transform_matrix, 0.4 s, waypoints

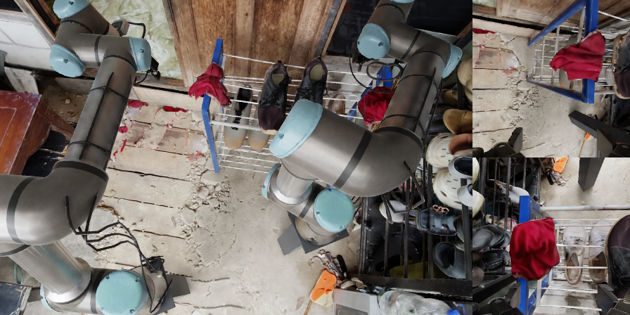R 357 -621 244, -9 -15 -98, 48 86 -17, 88. L 573 67 254, -19 -33 -93, -45 -81 38, 87. Camera -83 22 1146, 33 -13 -94, -36 -93 0
right matrix: -0.872 0.482 -0.088 0.357 0.490 0.859 -0.150 -0.621 0.003 -0.174 -0.985 0.244; gripper: 0.088
left matrix: 0.871 -0.454 -0.186 0.573 -0.491 -0.807 -0.329 0.067 0.000 0.377 -0.926 0.254; gripper: 0.087

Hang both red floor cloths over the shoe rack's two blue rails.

done
